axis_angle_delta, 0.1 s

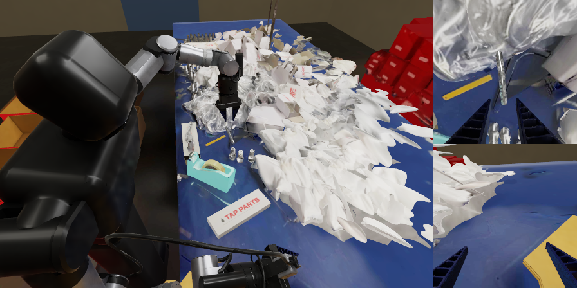R 535 -222 109, 95 15 -27, 15 -99 0, 103. L 403 487 98, 7 -5 -100, 99 15 6, 35. Camera 281 -384 778, 5 71 -70, 100 -6 1

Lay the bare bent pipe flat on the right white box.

left position: 0.1 -0.2 -0.7; rotation: -0.77 -0.07 0.63 0.7; gripper: 3.6
